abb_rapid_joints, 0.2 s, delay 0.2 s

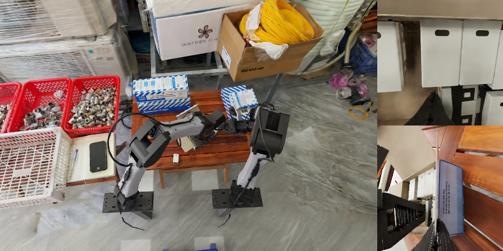R joints -20 110 58 -50 -61 -40, 312 -185 65, 21 85 -48, 34 -52 -78, 1. L joints -54 121 87 -46 -11 -87, 280 -98 24, 23 -2 -97, 54 -83 14, 0. Camera -166 -27 983, 48 -1 -88, -3 -100 -1
T_ROB_R: MoveAbsJ [-20.3,109.8,58.0,-49.7,-61.2,-40.3], vmax, fine, tool0;
T_ROB_R: g_MoveTo 1.5;
T_ROB_L: MoveAbsJ [-53.9,121.0,86.6,-46.4,-10.6,-87.0], vmax, fine, tool0;
T_ROB_L: g_MoveTo 0.0;

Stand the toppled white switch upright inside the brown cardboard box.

T_ROB_R: MoveAbsJ [-20.4,110.1,58.6,-50.4,-61.0,-40.7], vmax, fine, tool0;
T_ROB_R: g_MoveTo 0.0;
T_ROB_L: MoveAbsJ [-54.5,121.9,92.3,-48.0,-9.4,-87.6], vmax, fine, tool0;
